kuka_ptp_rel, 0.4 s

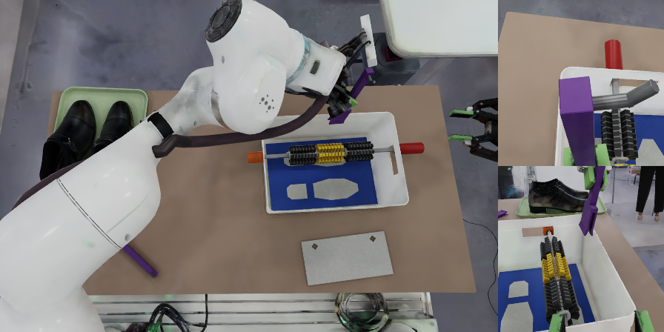R joints -58 18 27 -115 62 86 -136, 538 -458 224, 18 97 -19, 98 -17 8, 50. L joints -24 38 -23 -67 -26 131 54, 585 -212 266, -1 -71 -70, -98 -14 15, 12. Camera 305 3 847, 23 -1 -97, -2 -100 0

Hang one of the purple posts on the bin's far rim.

R: GRIP(49.7)
L: PTP_REL {A1 -2.52, A2 9.02, A3 -1.42, A4 12.64, A5 1.45, A6 -1.12, A7 4.55}
L: GRIP(0.0)
